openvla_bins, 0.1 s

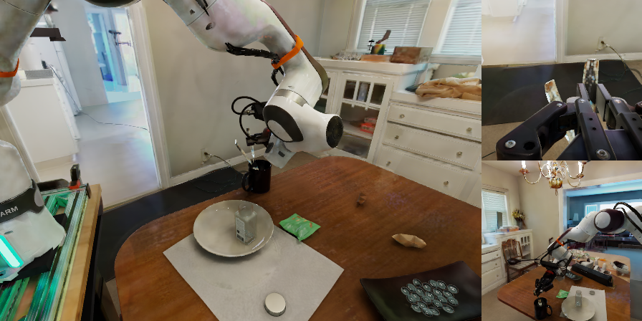R 35 -75 805, -50 -5 87, 85 -23 47, 15. Camera 485, -2 -89 -46

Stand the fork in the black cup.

128 130 129 128 128 128 0
